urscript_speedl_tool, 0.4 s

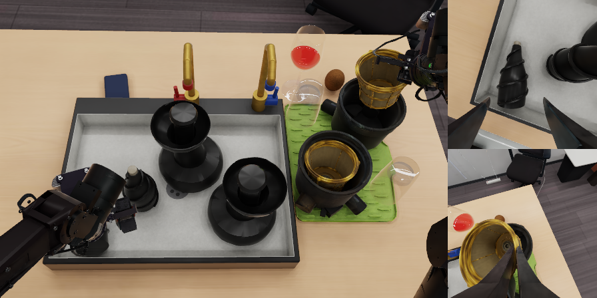R 392 611 538, 16 76 63, 96 4 -28, 3. L -230 757 261, -18 93 31, 93 7 35, 87. Camera 853, 3 87 50, 100 -3 0

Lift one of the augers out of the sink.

speedl(in_tool([-0.023, 0.010, 0.037, -0.07, -0.01, 0.07]), a=5) # right
rq_move(255) # right
speedl(in_tool([0.001, 0.000, 0.000, 0.00, 0.00, 0.00]), a=5) # left
rq_move(0) # left
